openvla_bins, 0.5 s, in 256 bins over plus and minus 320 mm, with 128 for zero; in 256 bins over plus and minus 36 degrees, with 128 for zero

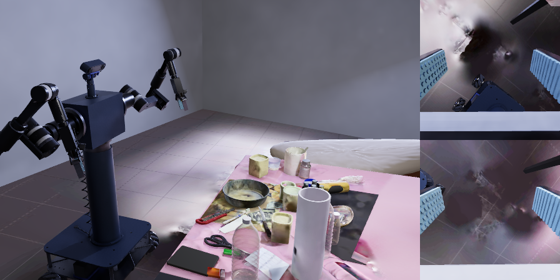R -507 138 1534, 27 93 23, 29 15 -95, 84. L -160 -189 2420, 28 93 24, 33 14 -93, 84. Base. Camera 880, 0 -94 -34

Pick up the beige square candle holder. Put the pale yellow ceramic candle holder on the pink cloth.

128 128 128 128 128 128 255 128 128 128 128 128 128 255 138 129 130
